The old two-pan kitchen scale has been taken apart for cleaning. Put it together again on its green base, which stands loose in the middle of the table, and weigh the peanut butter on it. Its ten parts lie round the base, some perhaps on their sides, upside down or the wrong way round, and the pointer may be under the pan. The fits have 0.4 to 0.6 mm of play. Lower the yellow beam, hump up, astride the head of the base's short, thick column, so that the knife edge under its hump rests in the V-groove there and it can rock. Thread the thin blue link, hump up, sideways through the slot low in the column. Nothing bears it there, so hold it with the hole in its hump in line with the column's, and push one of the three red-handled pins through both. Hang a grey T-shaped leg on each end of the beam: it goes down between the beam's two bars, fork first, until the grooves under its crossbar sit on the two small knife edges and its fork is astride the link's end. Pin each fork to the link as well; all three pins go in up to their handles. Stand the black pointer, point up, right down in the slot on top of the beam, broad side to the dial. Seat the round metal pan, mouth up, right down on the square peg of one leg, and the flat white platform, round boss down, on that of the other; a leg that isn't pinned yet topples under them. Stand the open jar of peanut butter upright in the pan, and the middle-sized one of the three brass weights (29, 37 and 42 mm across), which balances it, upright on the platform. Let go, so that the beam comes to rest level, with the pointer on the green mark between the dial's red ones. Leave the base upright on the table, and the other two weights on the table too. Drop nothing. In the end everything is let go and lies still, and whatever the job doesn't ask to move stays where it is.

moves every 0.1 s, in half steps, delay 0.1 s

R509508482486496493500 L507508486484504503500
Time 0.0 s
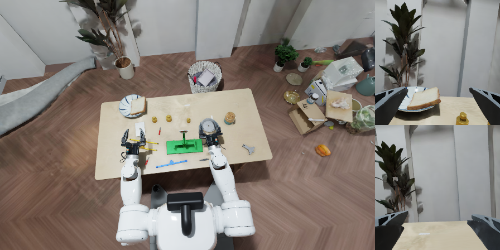C564 R534776395479490597597512522079e569775255 L419775381498491600600490501079e434775236

R518514467471494487500 L515516471470508507500
R526508459469494485500 L516510463468508509500
R524508457469492487500 L518512463466508508500
R524510457469492487500 L518510465466510508500
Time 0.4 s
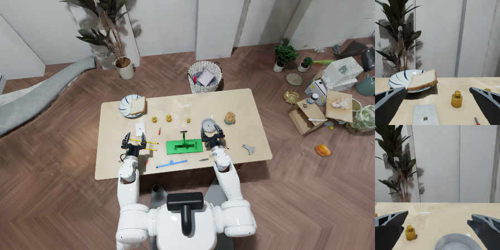C564 R537779389475512596597509524079e576773251 L422779375504513599600494497079e430772232

R524508459469492485500 L518508465466510508500
R524508459469492485500 L516508465468508509500
R524508461469494485500 L516510467468508509500
R524508461469494485500 L518512467466510506500
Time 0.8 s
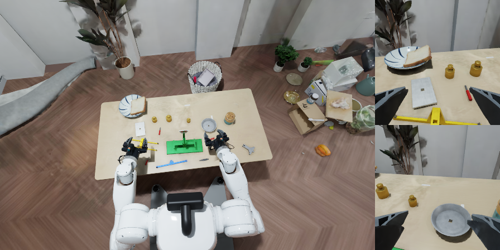C564 R542783380472539588596505528079e583770249 L426782367509539592600498491079e424770230

R524506463471492485500 L518508467466510506500
R524504465471492485500 L517506469468510509500
R524506463469492485500 L517506469468510509500
R522504465469492487500e606418549 L517508469468510509500e366410536
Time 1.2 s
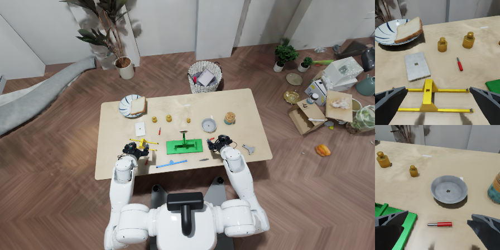C564 R546787371473562573594503533079e591765253 L430786360512562577599499485079e416766234

R526506465469492483500 L514516465463512512500e358380550
R521506477481494485500e584410542 L509514474475508511500e406410538
R523504481485494485500e554428535 L505512476479506511500e438430537
R517510473479494487500 L511512474476506507500
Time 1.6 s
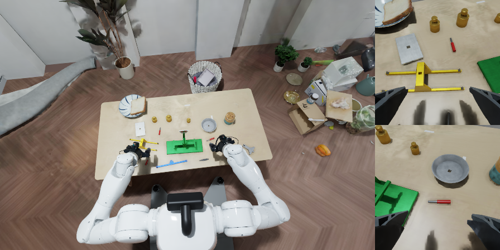C564 R550788364475577559593502536079e607750261 L432788354513577563598500480079e395749241

R521506479481496487500 L509508480480506507500
R512502493490498494500 L502504494490504504500e471452527
R510502494494498494500 L502504492490504504500e479462523
R509506488490498494500e517458519 L503506488488504503500
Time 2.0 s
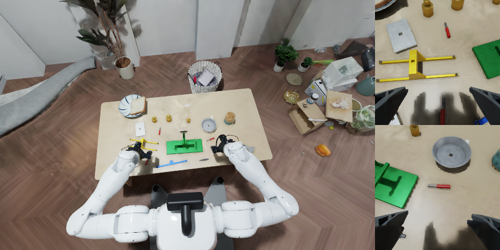C564 R552790360479584549592501539079e613740267 L434790350513584552597500477079e388740248

R511504488488498493500e517454523 L504504490490504504500
R514500493490498494500 L502506490490502504500e487470523
R512500493492498494500 L502506490490502504500e487466525
R510502490490498496500 L500504492490502504500
